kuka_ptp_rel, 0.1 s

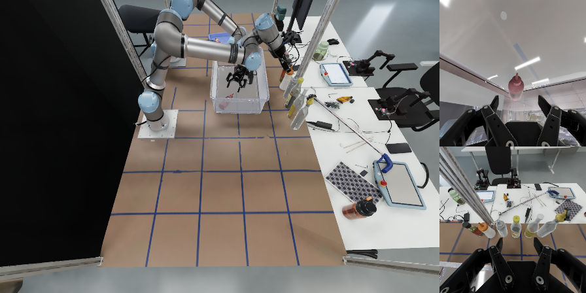R joints 92 -63 73 -140 -91 1, 823 -212 332, 64 0 -77, 1 -100 0, 75. L joints -108 -130 -83 -74 46 -68, 517 -127 83, -39 -59 -71, 83 -55 0, 87. Camera 436 -1116 995, -1 49 -87, 100 0 -1

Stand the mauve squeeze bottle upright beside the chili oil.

R: GRIP(75.3)
L: PTP_REL {A1 -0.74, A2 -0.78, A3 -0.41, A4 1.75, A5 -0.15, A6 -0.82}
L: GRIP(87.6)
